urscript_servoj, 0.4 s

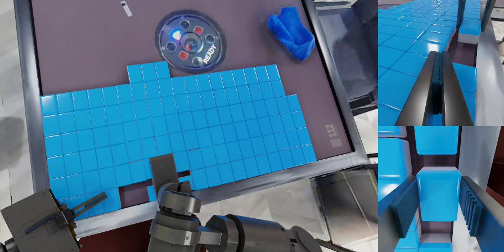R joints 149 -108 31 68 44 -111 -25, 349 -84 45, 0 0 -100, -100 -5 0, 36. L joints -92 -61 148 -110 -45 19 30, 361 58 52, 33 -88 -34, -94 -35 0, 0. Camera 386 -45 653, 18 -21 -96, -18 -97 18
servoj([2.5982, -1.8906, 0.5490, 1.1785, 0.7640, -1.9326, -0.4360]) # right
rq_move(132) # right
servoj([-1.6076, -1.0709, 2.5783, -1.9259, -0.7871, 0.3353, 0.5309]) # left
rq_move(255) # left

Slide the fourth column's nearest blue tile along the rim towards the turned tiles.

servoj([2.5779, -1.8444, 0.5055, 1.1984, 0.7777, -1.8926, -0.4319]) # right
rq_move(255) # right
servoj([-1.5880, -1.0675, 2.6010, -1.8964, -0.8114, 0.2873, 0.5689]) # left
